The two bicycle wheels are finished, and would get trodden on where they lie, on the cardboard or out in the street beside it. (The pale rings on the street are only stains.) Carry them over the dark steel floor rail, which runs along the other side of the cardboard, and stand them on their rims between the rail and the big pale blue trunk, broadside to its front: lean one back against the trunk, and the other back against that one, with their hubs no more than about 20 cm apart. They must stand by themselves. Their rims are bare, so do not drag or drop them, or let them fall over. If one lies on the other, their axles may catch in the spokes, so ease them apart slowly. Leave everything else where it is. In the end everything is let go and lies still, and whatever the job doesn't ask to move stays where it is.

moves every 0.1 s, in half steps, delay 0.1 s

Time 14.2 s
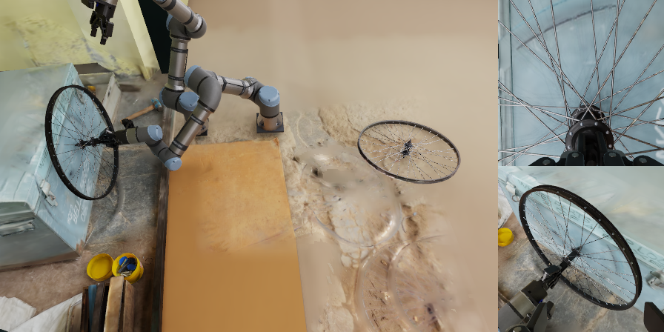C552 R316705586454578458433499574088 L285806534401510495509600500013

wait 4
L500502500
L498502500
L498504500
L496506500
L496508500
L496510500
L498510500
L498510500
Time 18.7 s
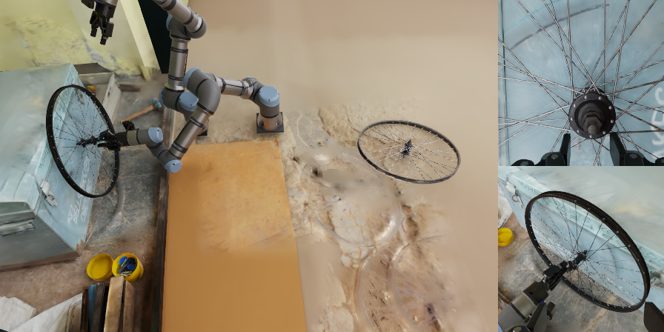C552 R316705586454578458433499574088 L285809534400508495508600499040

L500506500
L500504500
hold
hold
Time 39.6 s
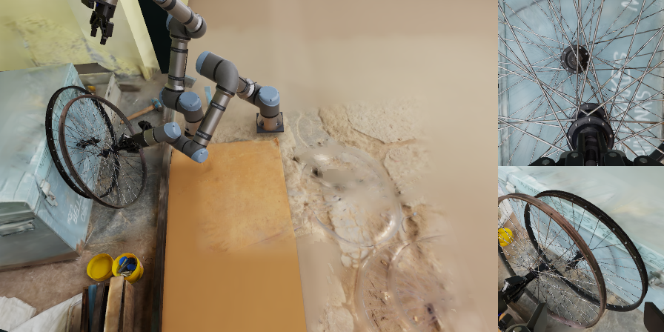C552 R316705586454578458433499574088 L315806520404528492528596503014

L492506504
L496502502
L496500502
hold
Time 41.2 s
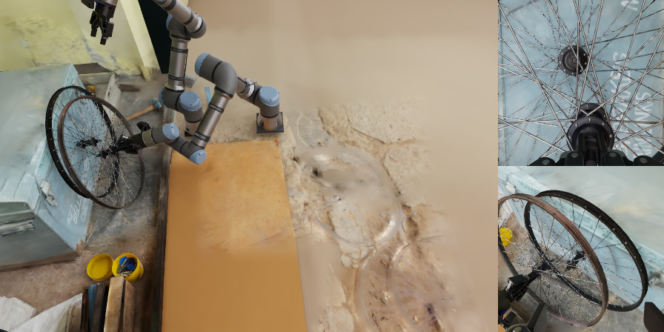C552 R316705586454578458433499574088 L313807520404528492528596503014

L492502500
L492502500
L492504500
L492504500
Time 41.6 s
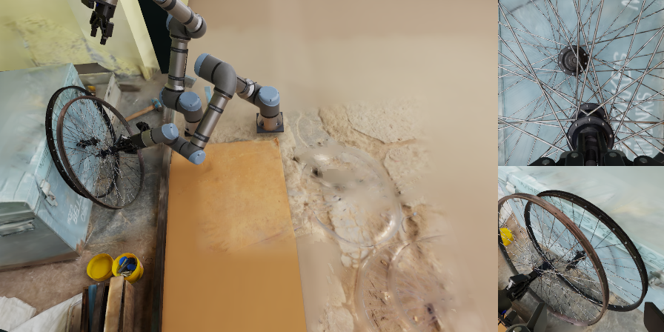C552 R316705586454578458433499574088 L312807520404528492527596503014

L492504500
L494506500
L496506500
L498508500
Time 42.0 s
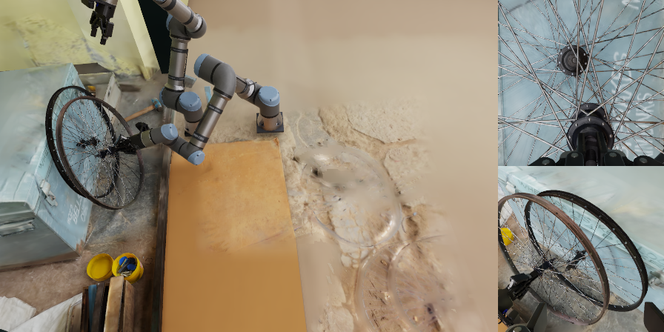C552 R316705586454578458433499574088 L311808520404528492527596503014

L500508500
L500508500
L500508500
L500508500
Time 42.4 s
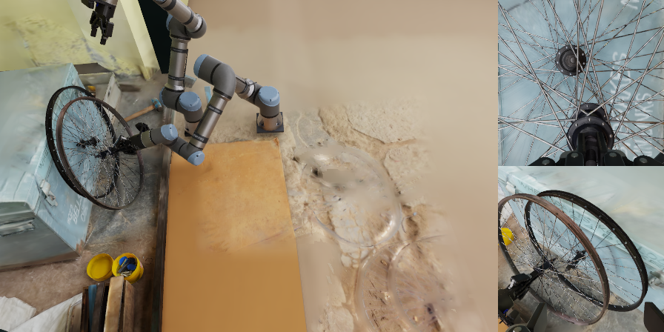C552 R316705586454578458433499574088 L311809520404528492527596503014

L500508500
L500508500
L500510500
L500510500
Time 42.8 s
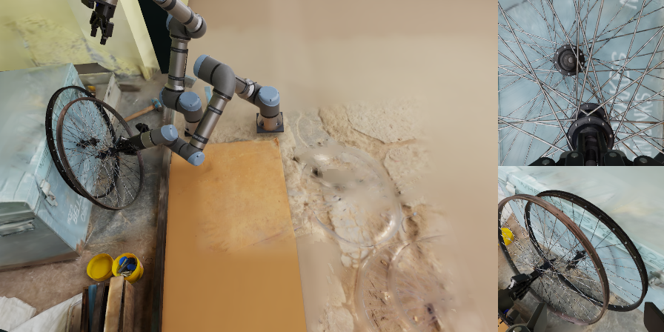C552 R316705586454578458433499574088 L311810520404528492527596503014

L500508500
L500508500
L502508502
L502508502
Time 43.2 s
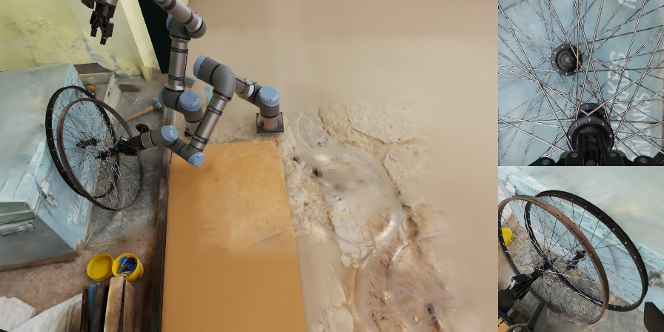C552 R316705586454578458433499574088 L310810519404527492527596503014

L502508502
L500500500
hold
hold
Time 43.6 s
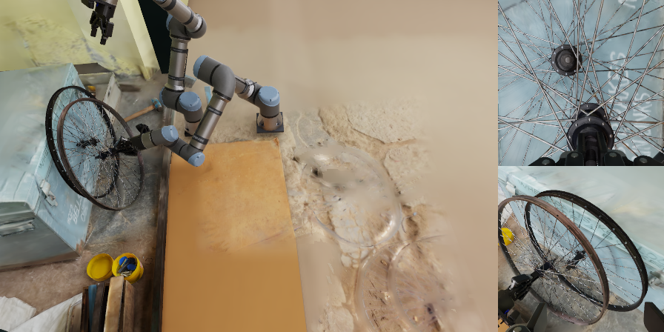C552 R316705586454578458433499574088 L311810520404527492527596502014

hold
L500500500500500500527
L500500500500500500527
L500500500500500500527
L500500500500500500527
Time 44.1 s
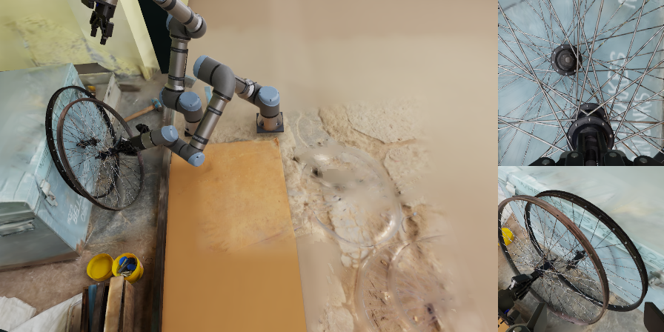C552 R316705586454578458433499574088 L311810519404527492527596502017

L500500500500500500520
hold
hold
hold
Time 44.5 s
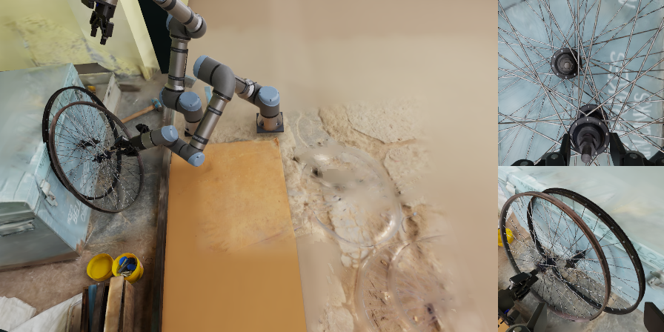C552 R316705586454578458433499574088 L311810519404527492527596502040

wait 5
L508498500
L514496503
L534490504
L554486503
L580474505500500500513
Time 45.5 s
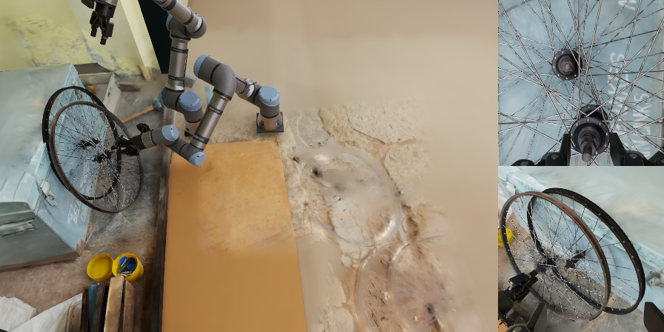C552 R316705586454578458433499574088 L313809520404527492527596502040

L602464506500500500513
L618454507500500500538
L626446507500500500538
L616446509500500500538
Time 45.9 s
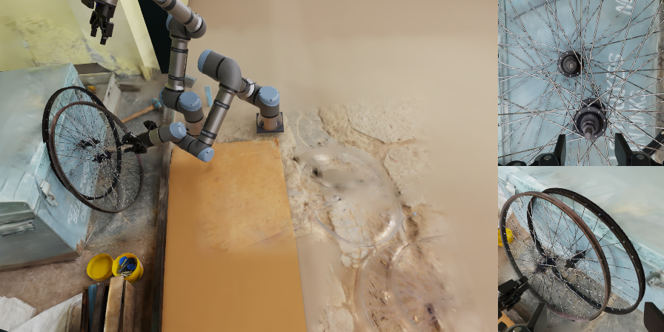C552 R316705586454578458433499574088 L325805521404527492527596502053

L604448508500500500534
L580460507500500500523
L560468503500500500510
L540480502
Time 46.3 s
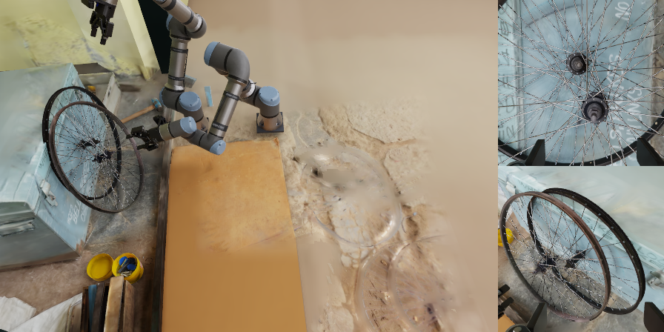C552 R316705586454578458433499574088 L336799522404527493527596502087

L524490499
L514496499
L508500498
L504500498
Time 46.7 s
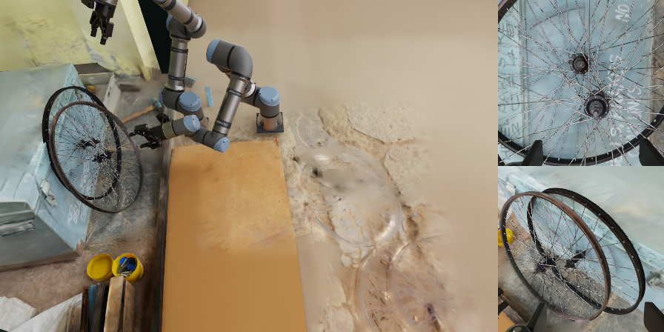C552 R316705586454578458433499574088 L339797522404527493527596502088

hold
hold
hold
hold
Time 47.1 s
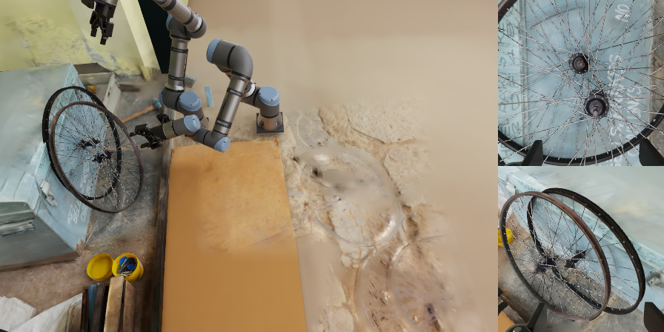C552 R316705586454578458433499574088 L339797522404527493527596502088

hold
hold
hold
hold
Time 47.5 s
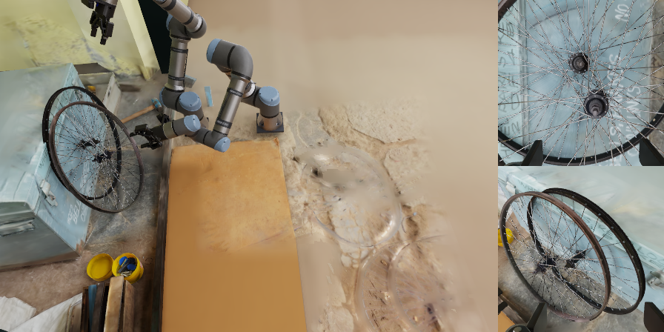C552 R316705586454578458433499574088 L339797522404527493527596502088

hold
hold
hold
hold
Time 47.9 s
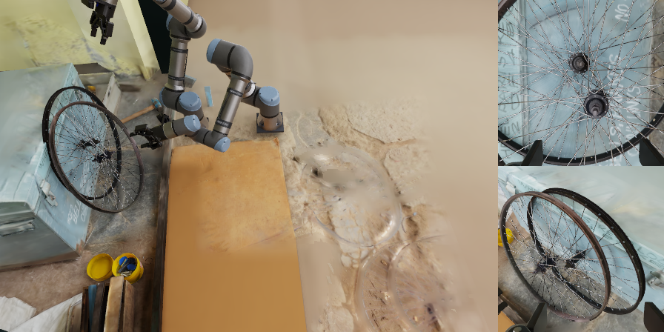C552 R316705586454578458433499574088 L339797522404527493527596502088

done
